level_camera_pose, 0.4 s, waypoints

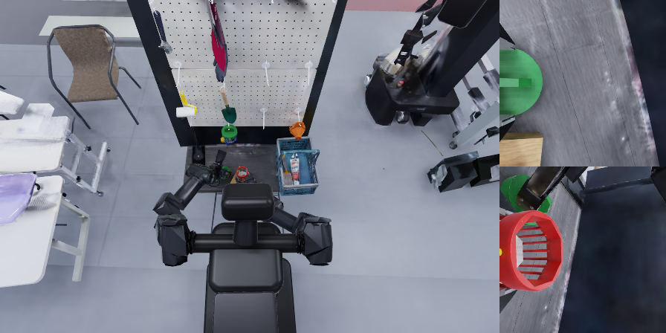R -46 1412 671, -37 34 86, 92 0 39, 63. L -159 1436 711, 18 86 48, 94 -1 -34, 63. Camera 1480, 0 89 46, 100 0 0
R488853418463534586592500539063 L460859428518586548594499466063

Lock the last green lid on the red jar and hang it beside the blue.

R488853418463534586592500539022 L460860428518586548594499466008
